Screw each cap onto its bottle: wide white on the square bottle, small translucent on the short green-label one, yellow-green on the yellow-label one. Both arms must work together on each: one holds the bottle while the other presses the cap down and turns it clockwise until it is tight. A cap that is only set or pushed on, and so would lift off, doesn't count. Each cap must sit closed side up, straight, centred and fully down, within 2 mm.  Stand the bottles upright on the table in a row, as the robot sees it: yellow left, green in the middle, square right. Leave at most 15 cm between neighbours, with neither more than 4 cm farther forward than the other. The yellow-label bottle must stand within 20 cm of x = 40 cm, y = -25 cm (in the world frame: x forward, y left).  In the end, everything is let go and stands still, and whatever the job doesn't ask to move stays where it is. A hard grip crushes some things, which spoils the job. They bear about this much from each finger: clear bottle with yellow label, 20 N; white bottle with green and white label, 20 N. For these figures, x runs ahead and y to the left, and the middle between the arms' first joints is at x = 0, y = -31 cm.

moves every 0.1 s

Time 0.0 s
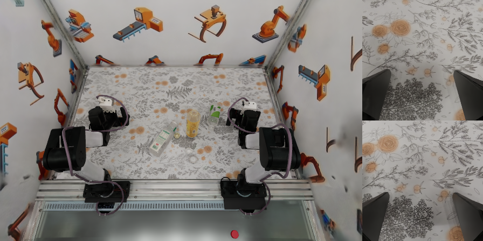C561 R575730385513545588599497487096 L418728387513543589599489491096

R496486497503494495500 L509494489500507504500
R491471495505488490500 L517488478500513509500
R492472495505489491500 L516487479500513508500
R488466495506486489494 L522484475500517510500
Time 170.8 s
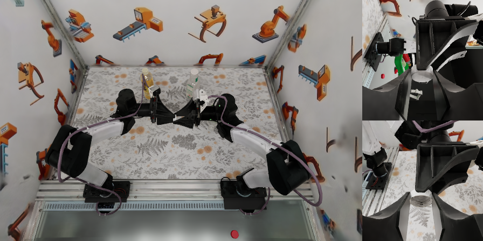C561 R491672346400497499499499600031 L495675351600501500501400502032

R500498501 L500505501499500501486
R500498501 L501505501499500501486
R500498501 L501505500499500501493
R500498501 L501505501499500501493
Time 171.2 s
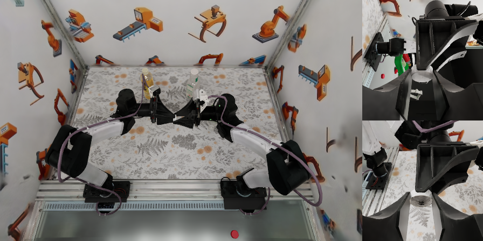C561 R491672346400497499499499600031 L495675351600501500501400502031

R500498501 L500505501499500501493
R500498501 L500505501
R500498501 L500505501
R500498501 L501505501
R500498501 L501505501
R500498501 L501505501
R500498501 L500505501
L500505501
L501505501
L501505500
L501505500
L500505501
L500505501
L500505501
L501505500
L501505500
L501505501
L500505501
L500505501
L501505501
L501505500
L501505500
L500505501
L500505501
L500506501
L501506500
L501506500
L501506501
L500506501
L500506501
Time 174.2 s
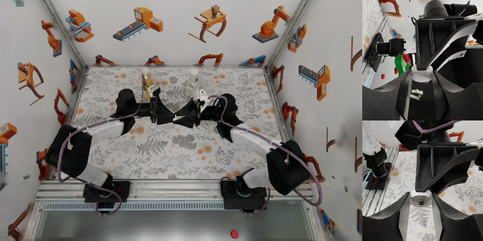C561 R491672346400497498498498600031 L495675351600501500501400501031

R500500500500500500522 L501506501
R500500500500500500522 L501506500
R500504500498501499513 L501506501
R501515498493501497500 L500506501
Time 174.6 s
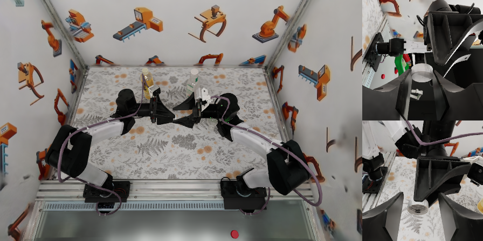C561 R490667346400492498499489599052 L495675351600501500501400501031

R501519498491500495500 L500505501
R501521498490500495500 L501505501
R514524499489500493510 L497505500
R527525499489500491510 L494505501
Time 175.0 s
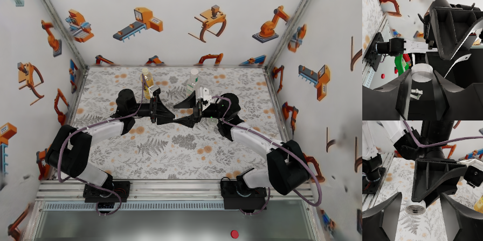C561 R492666348400491500501487599060 L494676351600501499501400502031

R535530499490498486500 L488504501498499503490
R535535493490495482500 L483501504498497504490
R529543490490491477495 L481495506498493508490
R526548490489490473495 L482491506497490510490
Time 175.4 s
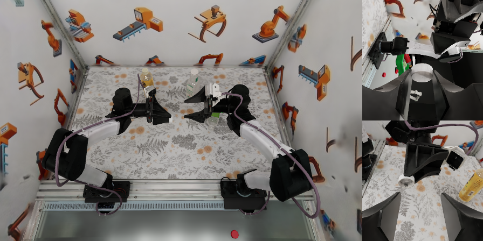C561 R502665353400501502502479598059 L490677352600506503506400505031

R525555487488489470492 L487487510496486514490
R529560486488489466492 L491484517496482516490
R534565486488489463492 L492485521495479519490
R539569484488489459493 L491489521493477520490
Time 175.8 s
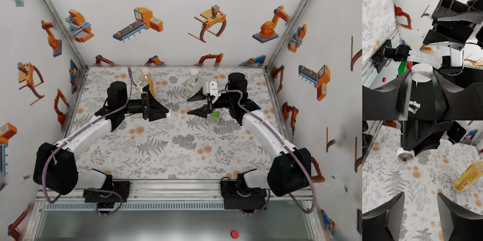C561 R504669357401515500496473596048 L487671355597519517517402510031

R537563479487489463492 L492496516494483516490
R541562476488489461493 L492497514494483516490
R537556470486489466500 L494499510495488512490
R540555467486488464500 L494491511496485513490
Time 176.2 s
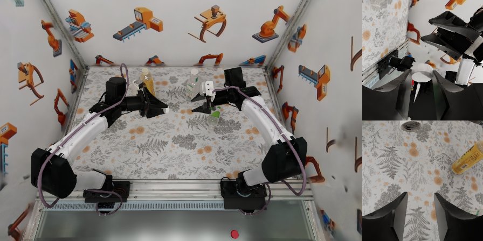C561 R510676362407536501489469594040 L485672360589534530529407521031

R541555465485488464495 L493484512497484515490
R542553464485489464495 L492479514497481517490
R541550463485490466492 L492479516497480518490
R539546463485491467494 L492487516495480519490
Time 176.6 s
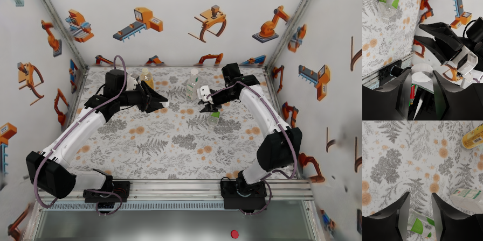C561 R519685365422562500474467591031 L484665364578546542538412527031

R538543465485492468492 L499503517492485517490
R536541466485492468495 L507518520489489515490
R537541466485493469492 L506522515490493511490
R536539466485492469495 L503514509493495507490
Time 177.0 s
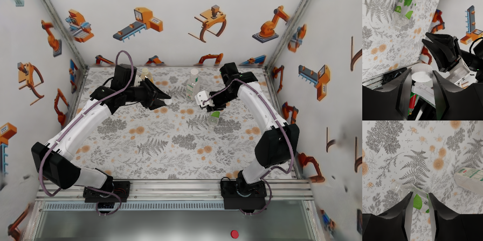C561 R527692368440580504464469588021 L485670368568560543547420538031

R536538465485492469492 L499500505498496503490
R536538466485492468495 L500492505501497501490
R537537466486493468492 L501492505
R538537465486493467494 L501491504
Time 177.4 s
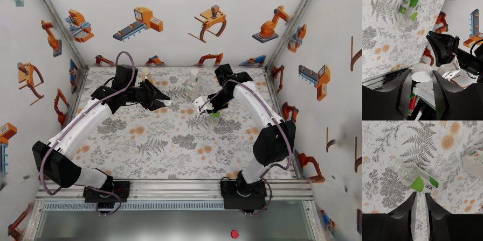C561 R535698371462592508454474585011 L485671368566562543548422540031

R538540465486493468495 L501491504
R537543464485494470500 L501491504
R532542462483495475500 L501491504
R526540463482496481500 L501491504
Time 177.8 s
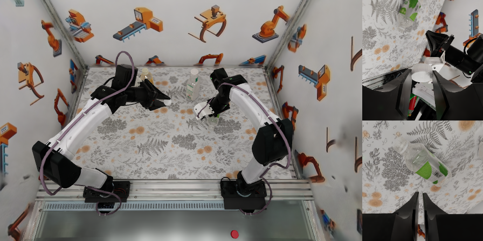C561 R541703371481598510448481583006 L485670368566562543548421539031

R520538463482496485500 L502493503
R517538461482496488500 L501497502
R515537460481497489500
R514535460481497490500
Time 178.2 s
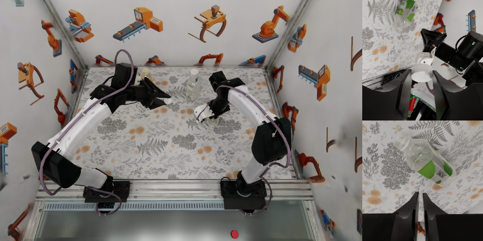C561 R543707372486598512447482583006 L485668368566561544547421539031

R514533460481497490500
R514534459481497490500
R514534458480497490500
R513532457480497490500
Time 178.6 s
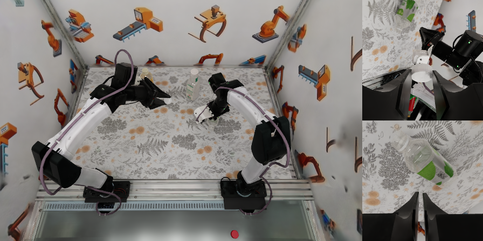C561 R544710373487598513446482582006 L485669369566561544547421539031

R513529457480497491500
R513527456480497491500
R513526456480497491500
R513525455479497491500
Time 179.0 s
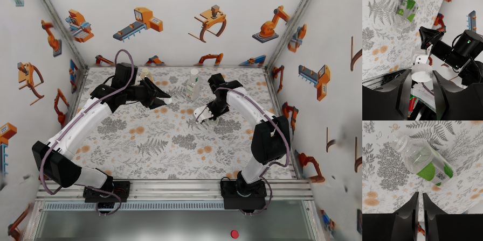C561 R544711374488598514446482582006 L485669369566561544547421539031

R513525455479497492500
R513525455479497492500
R513525455479497492500
R513525455479497492500
R513525455479497492500
R512522458481498492500
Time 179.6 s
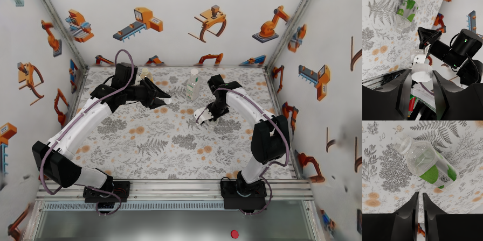C561 R544712372489599511445484582006 L485669369566561544547421539031

R511518460482498493500
R511517461482498493500
R512517461482498493500
R512517462483498493500
R512517462483499493500
R512517461482499493500
R512516462483499493500
R512516462483499493500
R512517462483499493500
R512517462483499493500
R512516462483499493500
R512516462483499493500
R512516462483499493500
R512516462483499493500
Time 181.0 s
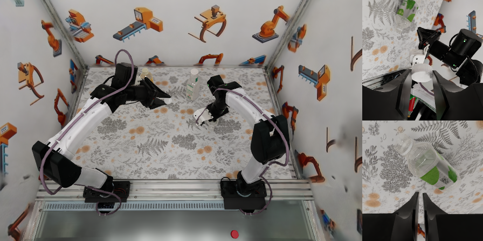C561 R544713372489599511445485582006 L485669369566561544547421539031

R512516462483499493500
R512514464484499493500
R512510468485499494500
R511505473487500495500
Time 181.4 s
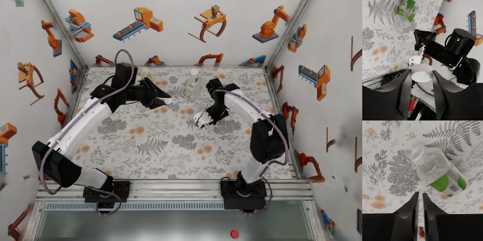C561 R544716369491599505444490582006 L485669369566561544547421539031

R510503476489500496500
R509503477490500496500
R509502478490500496500
R509502477490500496500
R509502478490500496500
R509502478490500496500
R509502477490500496500
R509502477490500496500
R509502477490500496500
R509502477490500496500
R509502478490500496500
